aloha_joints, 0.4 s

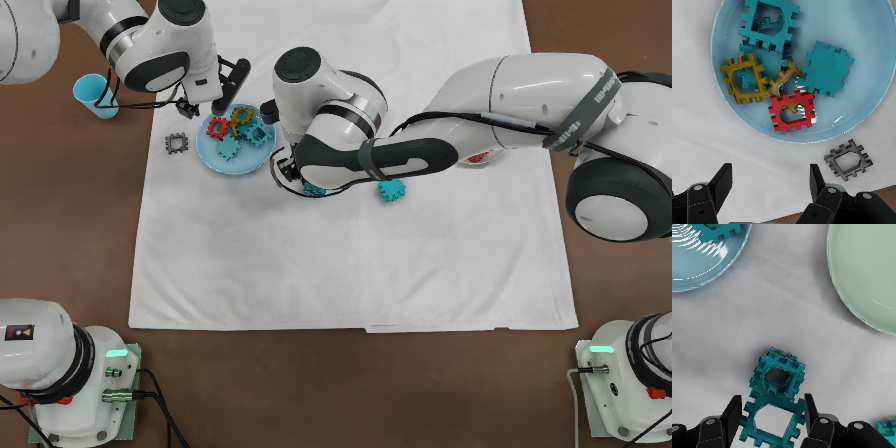R joints 47 45 14 -83 -12 126 39, 377 84 84, 0 0 -100, 45 -90 0, 56. L joints 2 24 -26 -122 41 143 62, 559 332 96, 17 18 -97, -88 46 -7, 69. Camera -86 26 1031, 34 1 -94, -1 -100 -2
[0.038, 0.419, -0.457, -2.126, 0.722, 2.487, 1.087, 0.77, 0.815, 0.778, 0.244, -1.451, -0.207, 2.197, 0.674, 0.63]

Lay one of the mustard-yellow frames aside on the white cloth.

[-0.035, 0.538, -0.458, -1.971, 0.821, 2.385, 1.247, 0.78, 0.814, 0.772, 0.243, -1.457, -0.209, 2.199, 0.683, 0.33]
